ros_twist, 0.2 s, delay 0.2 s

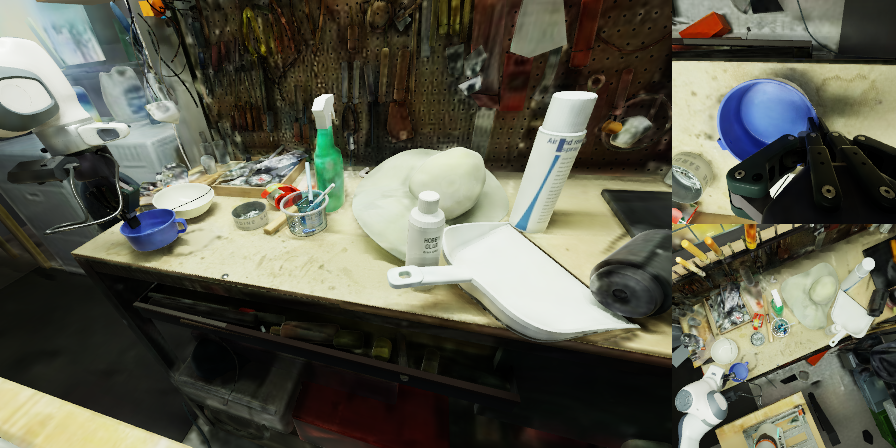R 428 26 61, 1 -10 -99, 1 99 -10, 5. Camera 63 -571 365, 79 27 -55, 27 -96 -8

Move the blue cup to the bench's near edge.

twist: {linear: {x: 0.023, y: -0.251, z: -0.001}, angular: {x: 0.00, y: 0.00, z: 0.00}}
gripper: {position: 0.000}
